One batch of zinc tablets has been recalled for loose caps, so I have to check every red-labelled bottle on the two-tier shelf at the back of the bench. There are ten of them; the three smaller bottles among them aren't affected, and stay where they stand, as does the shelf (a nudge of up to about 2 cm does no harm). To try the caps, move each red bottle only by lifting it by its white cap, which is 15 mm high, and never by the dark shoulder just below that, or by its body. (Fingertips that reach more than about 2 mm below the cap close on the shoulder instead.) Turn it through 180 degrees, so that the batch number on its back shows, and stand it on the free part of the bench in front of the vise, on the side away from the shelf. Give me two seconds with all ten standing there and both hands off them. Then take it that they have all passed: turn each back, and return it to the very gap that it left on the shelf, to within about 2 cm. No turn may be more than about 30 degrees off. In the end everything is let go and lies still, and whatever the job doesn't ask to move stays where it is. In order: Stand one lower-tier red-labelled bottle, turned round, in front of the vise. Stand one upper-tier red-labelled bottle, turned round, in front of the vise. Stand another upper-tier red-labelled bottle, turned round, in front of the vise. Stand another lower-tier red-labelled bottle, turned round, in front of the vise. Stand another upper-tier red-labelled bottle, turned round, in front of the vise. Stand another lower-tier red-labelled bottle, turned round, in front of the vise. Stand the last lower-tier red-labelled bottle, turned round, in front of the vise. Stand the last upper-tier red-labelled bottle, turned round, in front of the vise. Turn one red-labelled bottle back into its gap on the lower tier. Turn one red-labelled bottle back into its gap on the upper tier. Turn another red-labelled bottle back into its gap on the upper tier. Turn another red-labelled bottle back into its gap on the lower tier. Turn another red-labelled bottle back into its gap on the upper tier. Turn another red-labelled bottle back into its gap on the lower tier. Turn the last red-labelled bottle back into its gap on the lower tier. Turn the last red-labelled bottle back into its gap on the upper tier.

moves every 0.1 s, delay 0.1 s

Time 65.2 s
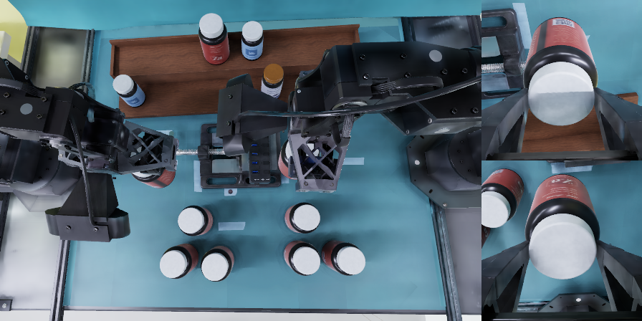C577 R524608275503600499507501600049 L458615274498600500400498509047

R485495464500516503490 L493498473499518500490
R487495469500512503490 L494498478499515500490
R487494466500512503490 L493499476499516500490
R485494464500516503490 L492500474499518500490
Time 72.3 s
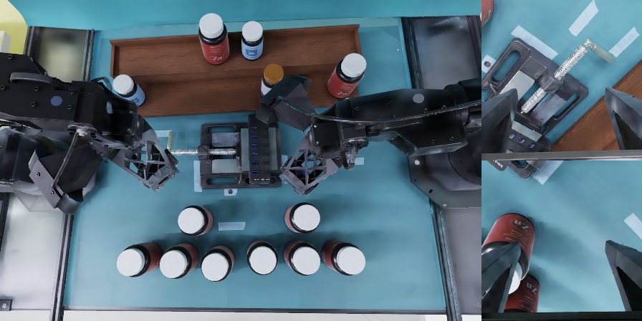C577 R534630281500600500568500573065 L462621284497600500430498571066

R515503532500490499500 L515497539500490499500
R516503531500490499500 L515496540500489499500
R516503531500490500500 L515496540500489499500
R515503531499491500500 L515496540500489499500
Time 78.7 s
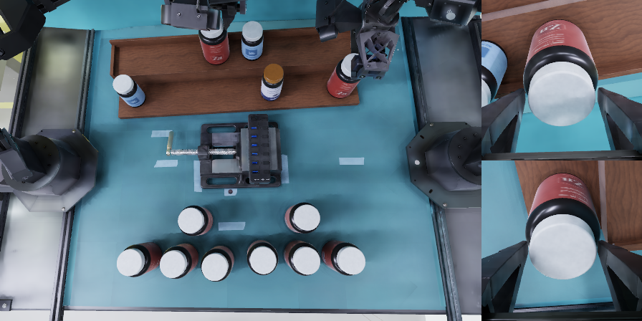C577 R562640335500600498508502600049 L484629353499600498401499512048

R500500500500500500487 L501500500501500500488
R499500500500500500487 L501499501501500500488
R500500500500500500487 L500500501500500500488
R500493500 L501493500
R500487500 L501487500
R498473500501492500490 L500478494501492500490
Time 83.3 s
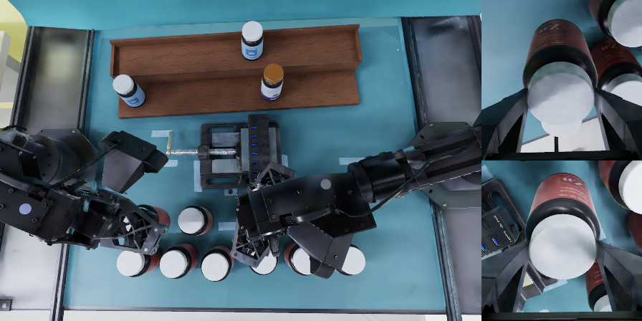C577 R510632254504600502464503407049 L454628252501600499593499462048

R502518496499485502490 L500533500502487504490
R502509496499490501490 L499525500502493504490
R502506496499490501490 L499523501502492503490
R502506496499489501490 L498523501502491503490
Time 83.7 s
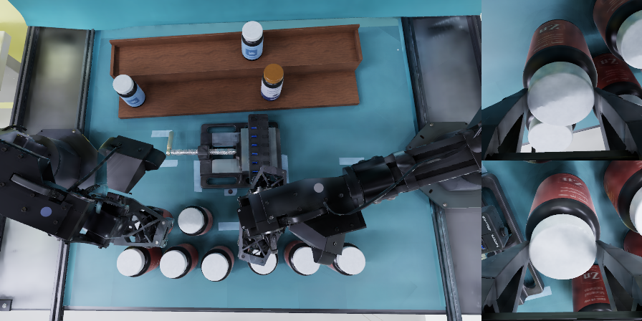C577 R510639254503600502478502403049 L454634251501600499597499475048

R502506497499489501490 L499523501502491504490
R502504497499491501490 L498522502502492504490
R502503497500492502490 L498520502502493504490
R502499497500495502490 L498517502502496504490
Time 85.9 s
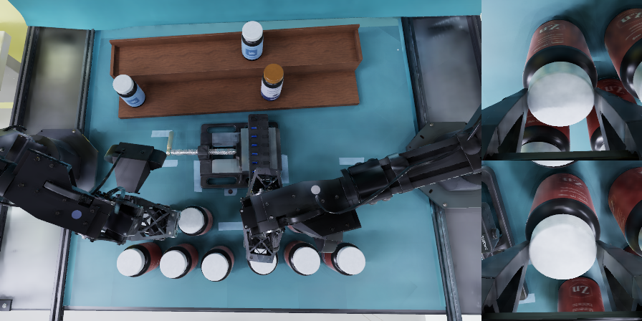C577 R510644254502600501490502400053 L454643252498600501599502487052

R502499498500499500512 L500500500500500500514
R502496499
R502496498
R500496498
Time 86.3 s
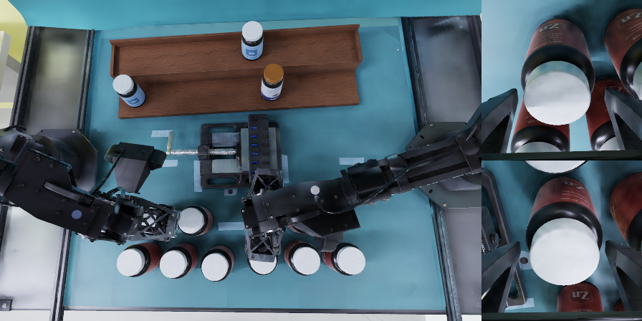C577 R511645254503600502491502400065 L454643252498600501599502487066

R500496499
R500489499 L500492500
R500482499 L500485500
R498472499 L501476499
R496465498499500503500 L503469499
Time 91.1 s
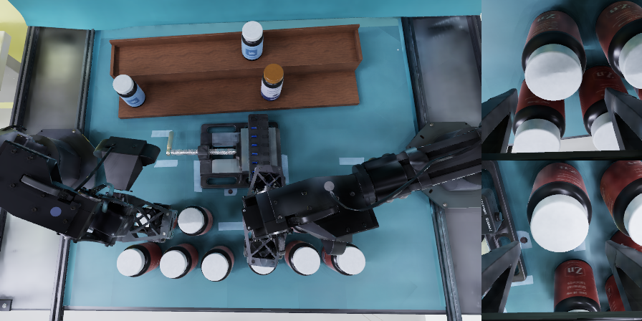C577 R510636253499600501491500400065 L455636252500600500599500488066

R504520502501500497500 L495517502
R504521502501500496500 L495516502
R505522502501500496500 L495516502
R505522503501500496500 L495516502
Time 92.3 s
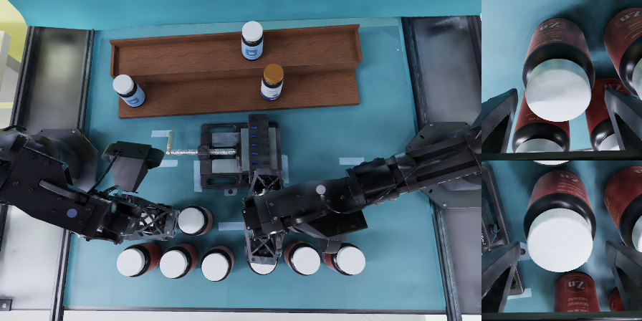C577 R510642254501600501492501400065 L454643253498600501599502488066

R501503501 L499502500
R501502501
hold
hold
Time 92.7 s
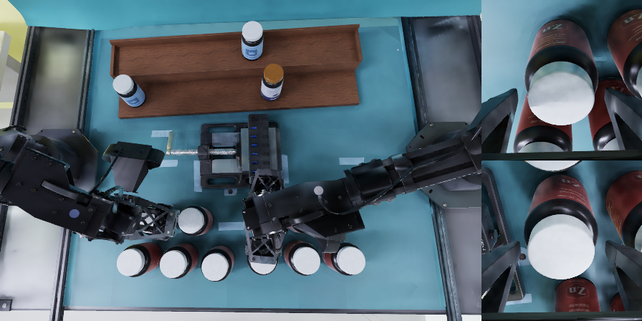C577 R511643254502600501492501400065 L453643253498600501599502488066

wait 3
R500499501500500500470 L499500500500500500470
R500500501500500500470 L500499500500500500470
R500499500500500500482 L500499500500500500481
R500499500500500500487 L500499500500500500489
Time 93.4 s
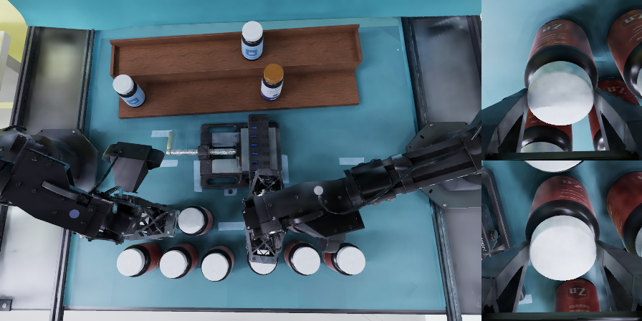C577 R511643254502600501492501400049 L453643253498600501599502488048

R500499500500500500487 L500499500500500500489
R500499500500500500487 L500499500500500500489
R500493500 L500493500
R500487500 L500487500
R499473500500509501490 L502475499499508499490
R496461499499517503490 L504463498499517497490
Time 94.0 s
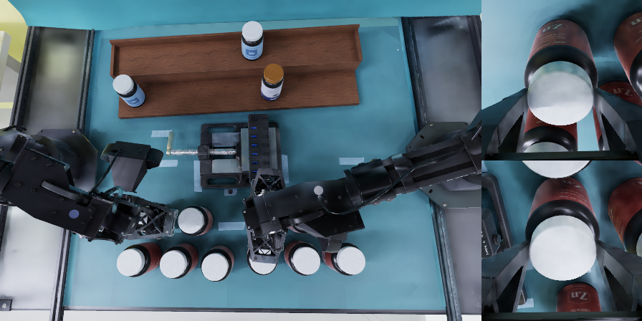C577 R512642254505600502489503401049 L452641253495600502599506485048

R495452499499522504490 L505457498498522497490
R495447499499523504490 L504456498498523497490
R495444499499524505490 L505456500498523497490
R496444499499524505490 L505455501498523497490
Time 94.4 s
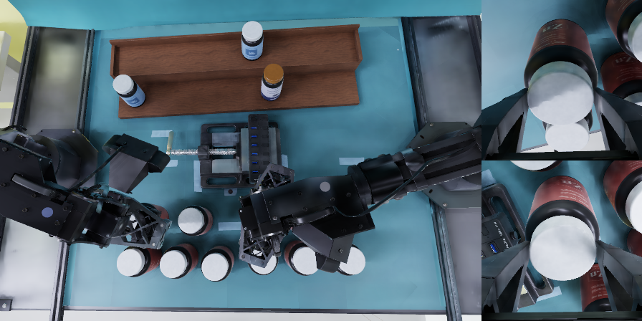C577 R511630254506600502461504408049 L452629253495600502590505457048

R498444502499523505490 L507458508498523497490
R500444505499523505490 L508460515498523497490
R505448511499524505490 L511468525498522497490
R508450517499524505490 L513474530499522497490
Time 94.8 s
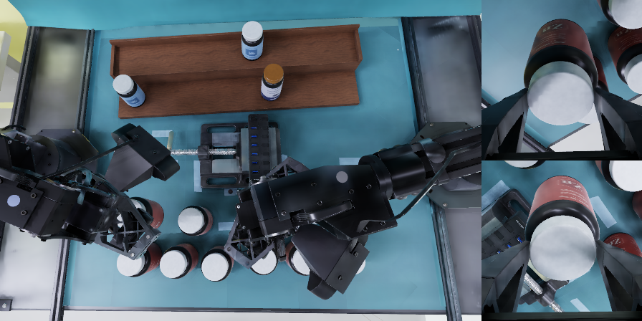C577 R512617255506600502436505423049 L454618257495600502572505431048

R512459524499524505490 L514482534499521496490
R516467529499524504490 L514487535499521496490
R519477532500524504490 L514490536499522496490
R521486533500524503490 L514491536499522496490
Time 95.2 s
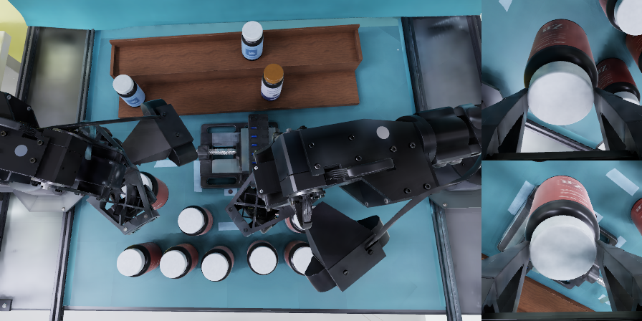C577 R517608265505600501416505446049 L457616269495600501549504413048

R521490534500524503490 L515491536499521497490
R521491534500524503490 L515493537499521497490
R521492533500524503490 L515494537499521498490
R521493533500524503490 L515495536499522498490
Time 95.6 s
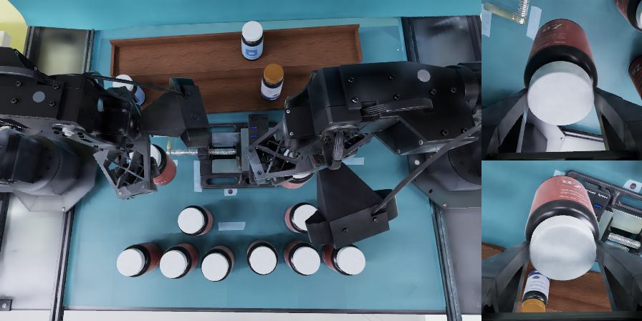C577 R524607277505600500404505473049 L461615281496600501521501402048

R521493533500524503490 L515495536500522497490
R521494533500524503490 L515495536500522497490
R521494533500524503490 L515494537500522497490
R521494533500524502490 L515495537500522498490
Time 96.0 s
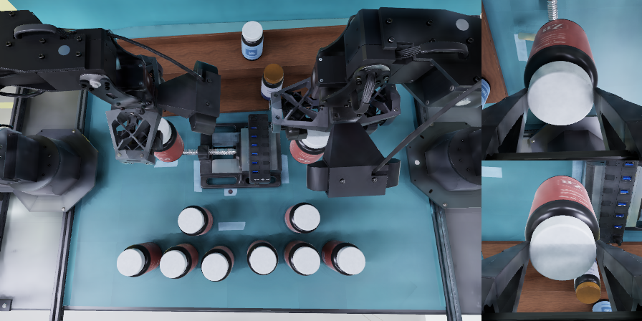C577 R532606288504600500400504502049 L465615293496600500491500400048

R521494533500524502490 L515494537500521497490
R520496532500524502490 L515494538500521497490
R520496532500524502490 L514494538500522497490
R520497532500524502490 L514494537500522498490
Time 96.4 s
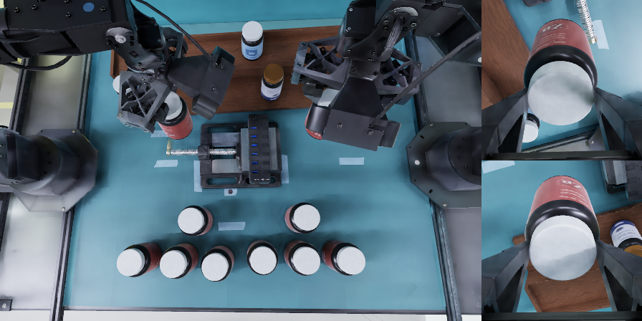C577 R540606300504600499405504531049 L469615305496600500463498407048

R520499532500524502490 L514495537500522498490
R519500532500524502490 L514495537500522497490
R519503532500524502490 L513494538500521497490
R519506531501524502490 L513495539500521497490
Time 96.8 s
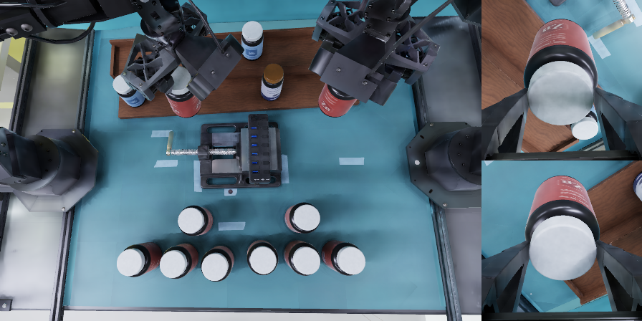C577 R547607312504600498418504558049 L473616317496600499437497422048

R518510531501524502490 L513495538500522497490
R517512530501524502490 L513496538500522497490
R516515529501524502490 L513495538500522497490
R516518528501525502490 L512496538500522497490
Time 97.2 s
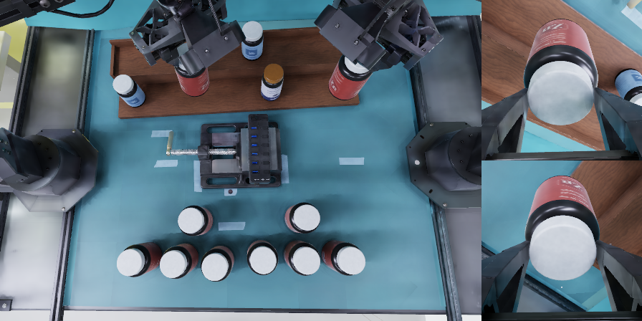C577 R554612323503600498439503579049 L477617330496600499417496444048

R515521526501524502490 L512497538500522497490
R514524526500524501490 L513497539501522497490
R512528523500524501490 L512498540501522497490
R510532520500524501490 L512498540501522497490
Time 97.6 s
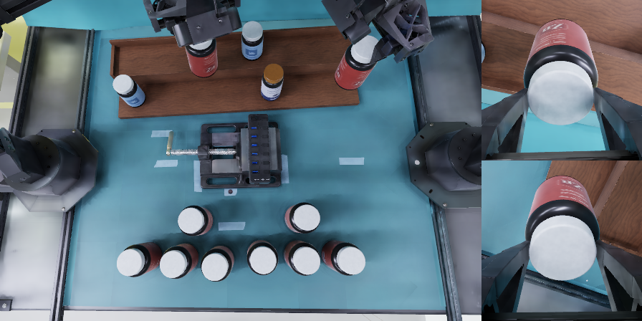C577 R560620332502600498466502594049 L481619342496600498404496471048

R505524511500515501490 L507496527501513497490
R502523507500514501490 L505498523501512497490
R499524504500515501490 L506500520501514497490
R499526504500515500490 L506502520501514497490
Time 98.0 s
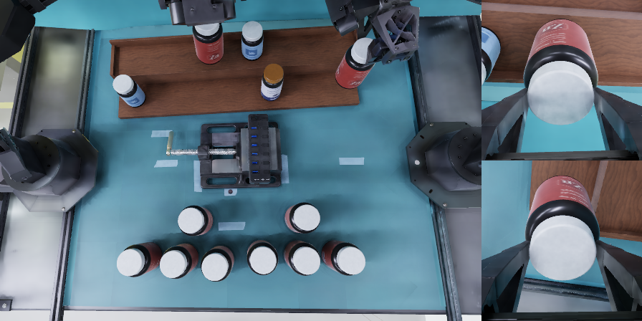C577 R562628334501600498485502599049 L484623350496600498401495491048

R499517503500509500490 L504497515501508496490
R499514502500509500490 L502498509501507496490
R498514501500510500490 L501500505501509496490
R498515501500511500490 L500502503501510497490
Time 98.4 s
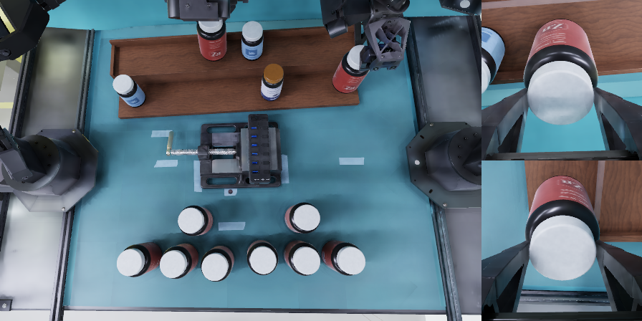C577 R562634335501600498498502600049 L485626353497600498400497503048

R498513501500509500490 L499502501500508498490
R498511501500508501490 L498501501500507498490
R498508501500505501490 L499498501501505498490
R497507500 L499498501501502498490
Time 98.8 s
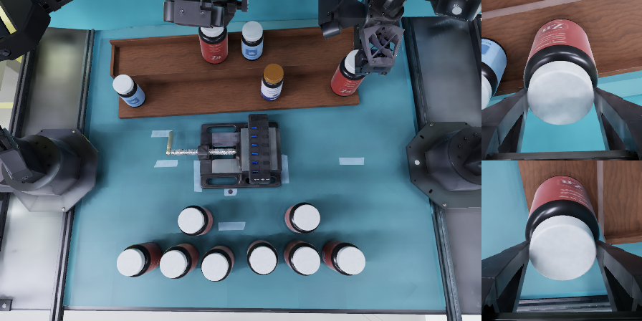C577 R562637335500600498507502600049 L485629353497600498401497512048

R497508499 L499498500
R497510499 L498501499
R497507499
R497505500
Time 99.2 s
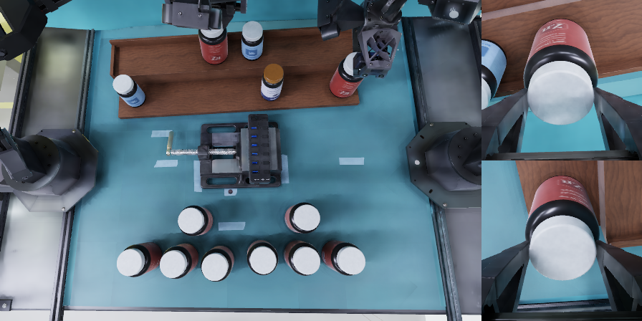C577 R562639335500600498508502600049 L485629353498600499401498512048

R497503500
R497503500
R497502500
R498502499
R498502499
R498501499
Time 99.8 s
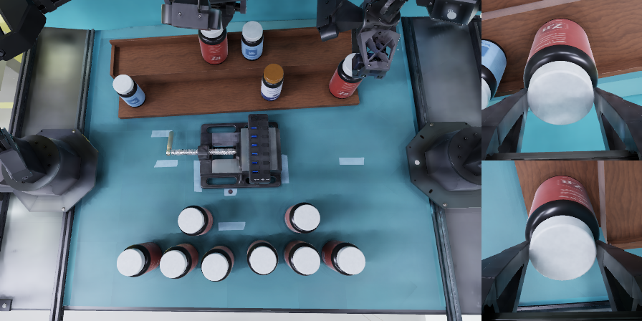C577 R562639335500600498508502600049 L485629353498600499401498512048

R498501499
hold
hold
R499501500500500499518 L500500500500501499520
R499501499500500500518 L499500500500501499520
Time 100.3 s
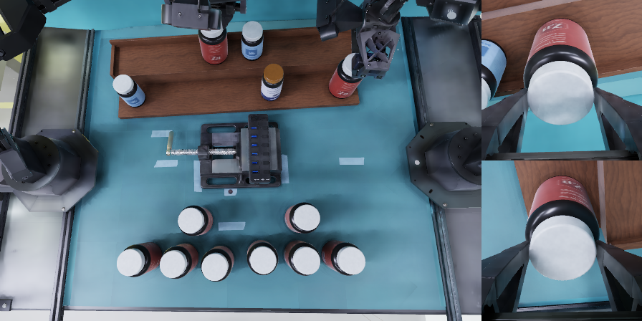C577 R562640335500600498509502600053 L484629353498600499401498512052

R499500500500500500512 L500499500500501499513
L500496500
L500496500
L500496501
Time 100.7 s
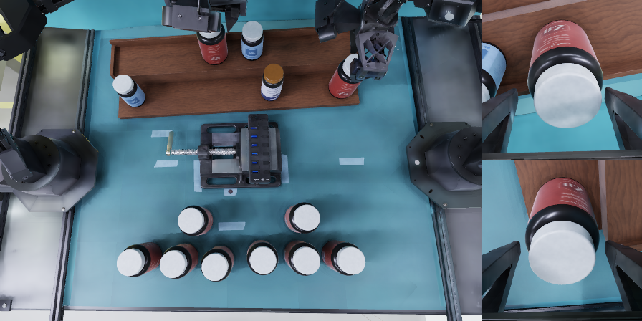C577 R561640334500600498509502600065 L485630353498600499401498513065

L499496501
R500490500 L499486501
R500481500500502500500 L499476501500502499500
R495475494501506501500 L497471490500505499500
R490473487502509502500 L495470480501508498500
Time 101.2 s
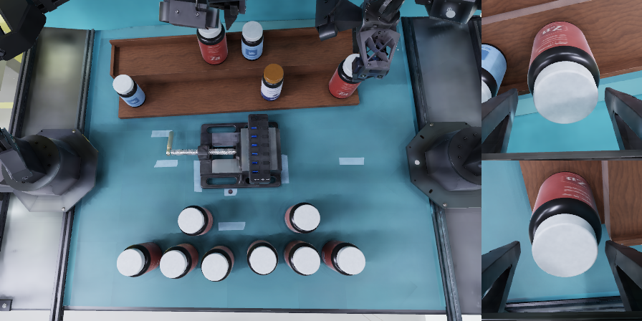C577 R562637333502600497513503599065 L484626352497600497401497515065

R485477478502509502500 L492475470502510498500
R484481474502509502500 L491483462501512499500
R484487472501509501500 L491490459501512499500
R483488472502509502500 L490493460501511499500
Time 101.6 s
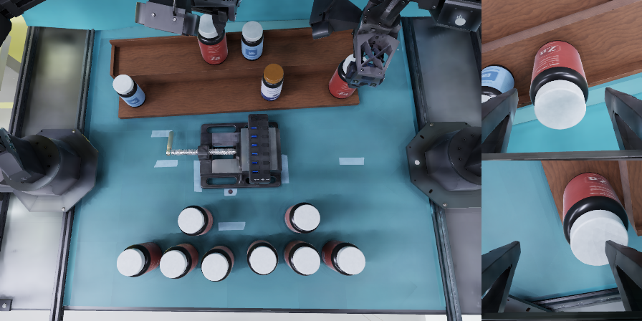C577 R557632324502600497526502597065 L480620341498600498404498528065

R483491472502509502500 L489495460501511499500
R483492472502509502500 L488497461500511500500
R483493472501509502500 L488498460500512500500
R483493472501509502500 L488499460500511500500
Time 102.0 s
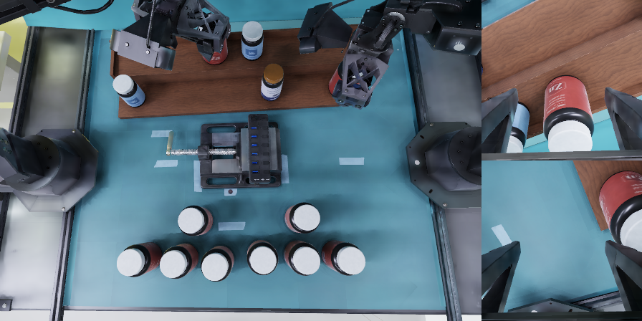C577 R552631314502600498538501592065 L476619327498600498408499540065

R483494472501510502500 L489499459501511499500
R483495471501510502500 L489500459500512500500
R483496471501509501500 L489500460500512500500
R482498471501509501500 L489501460500511500500
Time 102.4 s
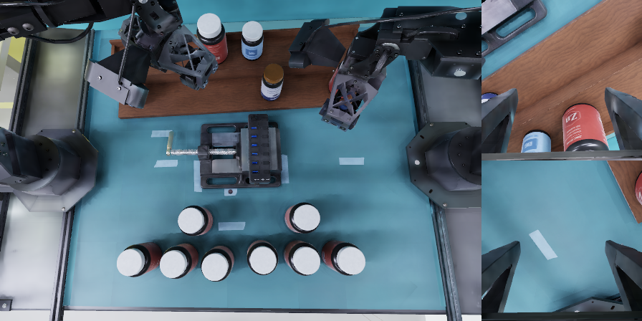C577 R547630303501600499551501586065 L472618313499600499415499552065

R482497471501509501500 L489501460500511500500
R482497472501509501500 L489501460500511501500
R482497472500509501500 L488501460500511501500
R482498472500510501500 L488502460500511501500
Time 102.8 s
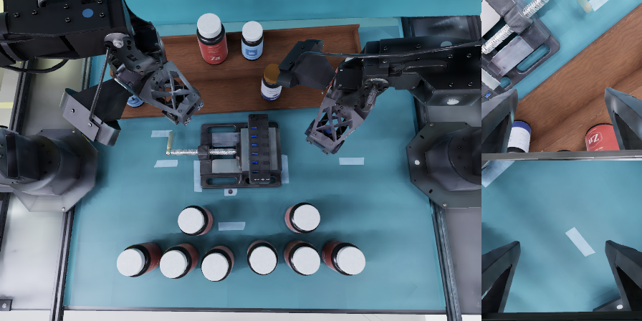C577 R541631293502600499561500579065 L468618299499600499423500564065

R482497471501510501500 L488503461500511501500
R482497471501509501500 L489503461500510501500
R483497470501509501500 L489503462501510501500
R482497471501509502500 L489503462501510501500
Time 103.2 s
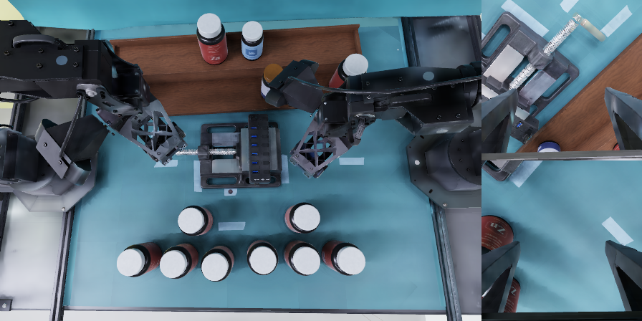C577 R536631282502600499572499570065 L463618286499600499432500574065

R483497471501509501500 L489503463501511501500
R482496472501510501500 L489503464500511501500
R482496471500510502500 L489504465500510501500
R482496471501509502500 L490503465500510501500
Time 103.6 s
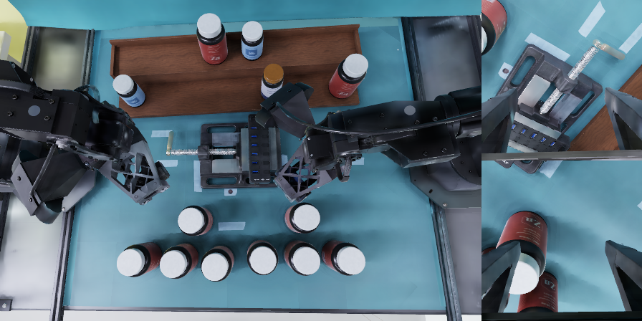C577 R530631272502600499581499559065 L459618273499600499443500582065

R482496471501509502500 L490503465500510501500
R483496471501509501500 L490503465501510501500
R483496471500510501500 L490504465501510501500
R482495471500510502500 L490506466501511502500
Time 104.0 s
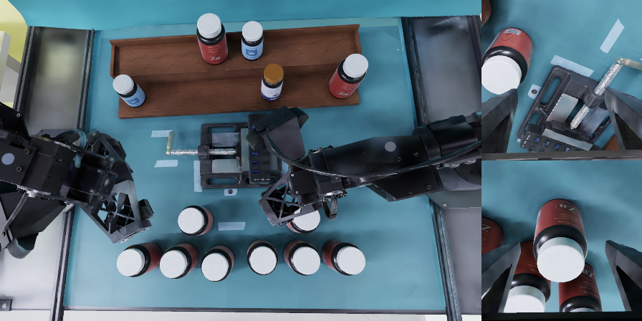C577 R525631261502600500588498548065 L456617261499600500455500589065

R482495470500509502500 L490508466501510502500
R483496470501509502500 L490510465501510501500
R483497470501509502500 L490515464501510502500
R483499471500510502500 L490519464501510502500
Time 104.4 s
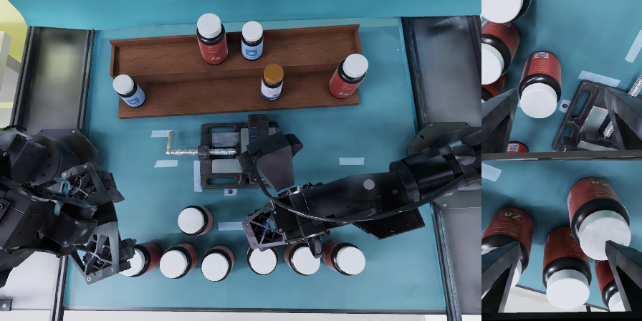C577 R519632250502600500593498536065 L452618249500600499467501594065

R483500471500510502500 L490525466502510503500
R484499472500509502500 L490527468502510502500
R489497481500506502500 L493522478502507502500
R490498484500505502500 L495522484502506502500
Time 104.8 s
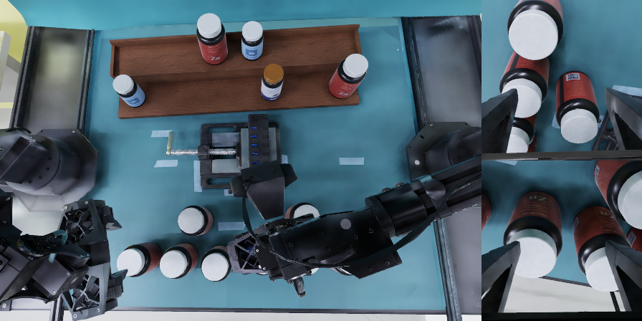C577 R515634241502600500597498525065 L448624238500600499479501598065

R489499487500505502500 L497524487502505502500
R490499487500505502500 L496525487502505502500
R493498487500504502500 L496522488502505502500
R494498490500503502500 L497520492502504502500
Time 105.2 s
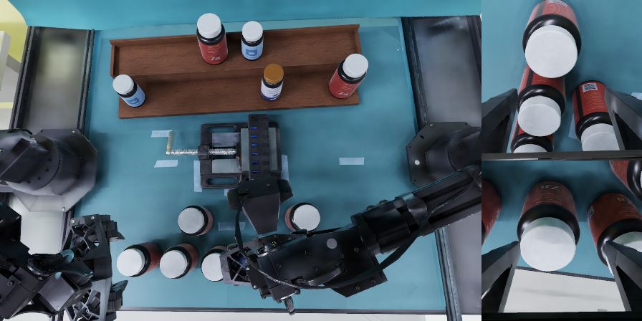C577 R512636236502600500598498519065 L447630234500600499484501599065

R495498493 L498518496502503502500
R495498495500502502500 L498517497502503502500
R495498496500502502500 L498517497502503502500
R495498495500502502500 L498516497502503502500
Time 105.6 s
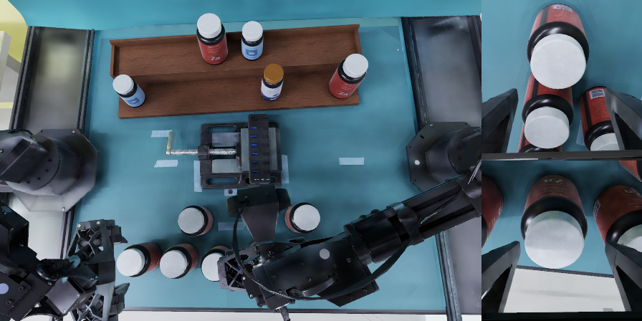C577 R511639234503600501599497516065 L447633233500600499487501599065

R495498495 L498516497502503502500
R496496495500501503500 L498515498502502502500
R496494497 L498511498502502502500
R497492499 L498509499502502502500
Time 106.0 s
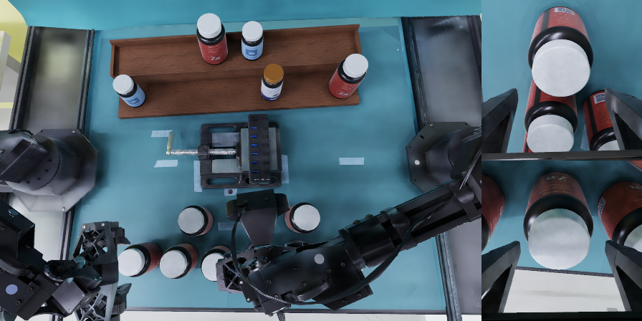C577 R511640233503600501599497514065 L447636232500600499488501599065

R497492500 L498508500502501502500
R497492501 L498508500502501502500
R497492500 L498508499
R498493501 L499506499
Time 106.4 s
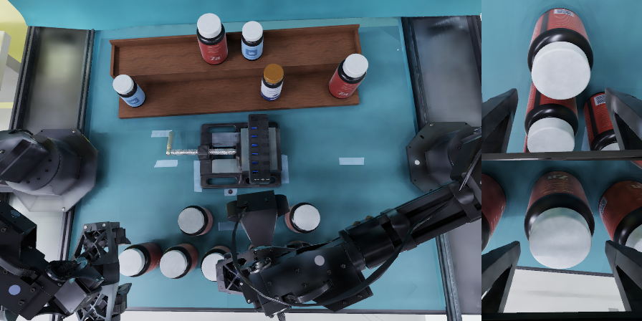C577 R510640233502600501599498514065 L447637232499600500489500599065

R499493500 L499504499
R499494500
R499494500
R499494499
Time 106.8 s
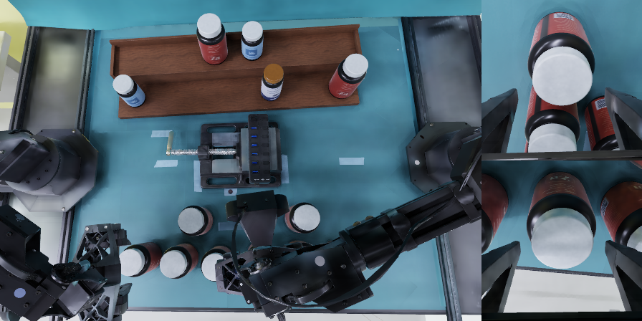C577 R510640233501600501599499514065 L446638232498600500490499599065

R500495500
R500496500
hold
hold
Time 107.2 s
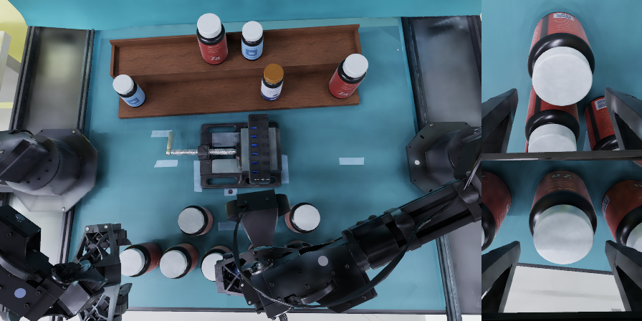C577 R510638233500600501599500514065 L446638232498600500490499599065

hold
R500505501 L500504500
R501508500 L499507500
R501510500 L499509501
R503512501 L499509500
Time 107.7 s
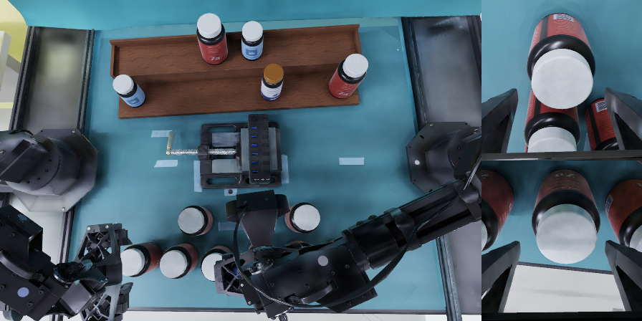C577 R509639233499600500599501514065 L446640232499600500490499599065

R503514501 L499509500
R503515501 L499509500
R503515502 L499508501
R504513501 L499505501
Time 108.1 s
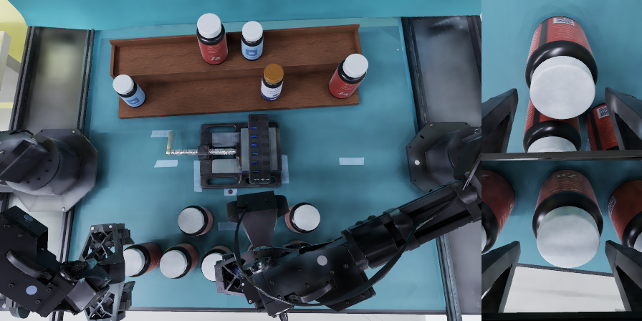C577 R509641232498600500599502514065 L446643232499600500490499599065

R504511502501500497500 L499502501
R504511501501500497500
R504510502
R504511502501500497500
R504511502501500497500
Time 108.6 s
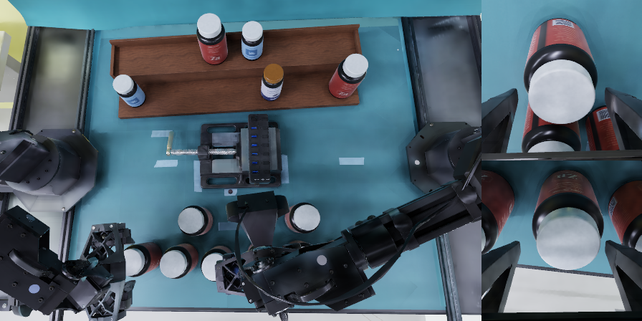C577 R509641233498600500599502514065 L446643232498600500490499599065

R502508501
R501507501
R501506501
R501504501
